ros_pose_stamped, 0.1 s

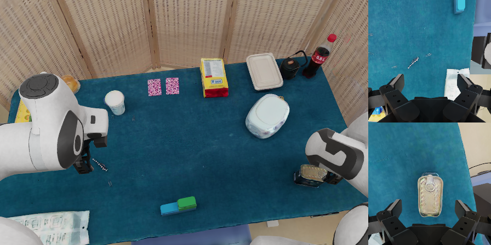R 293 -474 143, 0 0 -100, -97 26 0, 85. L 330 260 312, -1 1 -100, -100 -4 1, 85. Camera 10 15 1072, 46 -3 -89, -8 -100 -1
right_pose: {position: {x: 0.2927, y: -0.4740, z: 0.1431}, orientation: {x: -0.609, y: 0.793, z: 0.001, w: 0.000}}
right_gripper: {position: 0.0850}
left_pose: {position: {x: 0.3297, y: 0.2596, z: 0.3117}, orientation: {x: 0.719, y: -0.695, z: -0.007, w: 0.001}}
left_gripper: {position: 0.0849}

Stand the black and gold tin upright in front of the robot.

right_pose: {position: {x: 0.2918, y: -0.4683, z: 0.1186}, orientation: {x: -0.610, y: 0.792, z: 0.001, w: 0.000}}
